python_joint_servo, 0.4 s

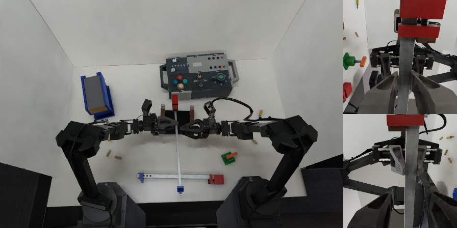R joints 13 19 50 -77 -84 109, 250 -20 210, -1 100 -1, 1 -1 -100, 42. L joints -16 22 45 -105 84 67, 278 11 208, 1 -100 1, 1 1 100, 15. Camera -20 32 1017, 39 -1 -92, -4 -100 -1
right.servo_j([0.234, 0.339, 0.876, -1.345, -1.461, 1.898])
right.gripper.move(0.042)
left.servo_j([-0.275, 0.384, 0.780, -1.826, 1.470, 1.168])
left.gripper.move(0.015)

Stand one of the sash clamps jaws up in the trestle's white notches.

right.servo_j([0.290, 0.352, 0.863, -1.292, -1.440, 1.904])
left.gripper.move(0.000)
